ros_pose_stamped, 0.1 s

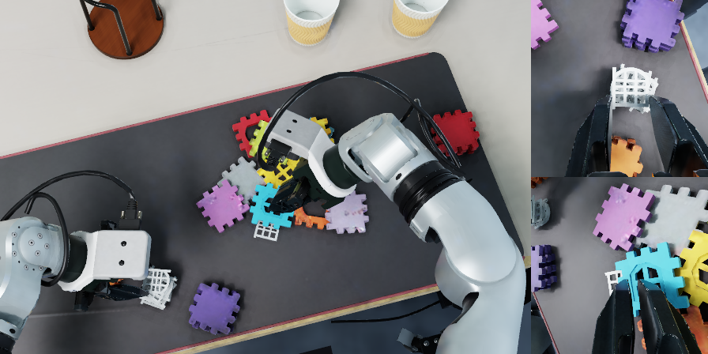R 322 -66 36, -3 67 -74, 72 -50 -48, 7. L 258 106 50, -14 -57 -81, -97 23 1, 27. Camera 58 1 929, 32 -6 -95, -19 -98 0
right_pose: {position: {x: 0.3221, y: -0.0658, z: 0.0356}, orientation: {x: -0.857, y: -0.369, z: -0.126, w: 0.336}}
right_gripper: {position: 0.0066}
left_pose: {position: {x: 0.2584, y: 0.1061, z: 0.0502}, orientation: {x: 0.589, y: -0.746, z: 0.189, w: 0.247}}
left_gripper: {position: 0.0273}

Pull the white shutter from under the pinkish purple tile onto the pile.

right_pose: {position: {x: 0.3256, y: -0.0680, z: 0.0446}, orientation: {x: -0.871, y: -0.330, z: -0.116, w: 0.344}}
right_gripper: {position: 0.0064}
left_pose: {position: {x: 0.2580, y: 0.1080, z: 0.0488}, orientation: {x: 0.593, y: -0.743, z: 0.188, w: 0.249}}
left_gripper: {position: 0.0231}
